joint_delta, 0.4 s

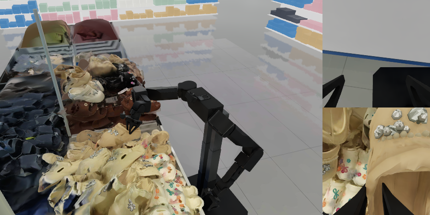R joints -82 28 74 -112 -75 -67 73, 603 -61 1216, 52 26 -82, 25 -96 -15, 22. L joints -43 -9 5 87 9 -6 2, 206 280 713, 71 -1 -70, -1 -100 0, 99. Torso joints 20. Base. Camera 907 1131 2191, -34 -77 -55, -92 40 0

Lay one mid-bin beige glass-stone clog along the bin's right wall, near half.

R461657516342441421512478 L500500500500500500500499 B500500500
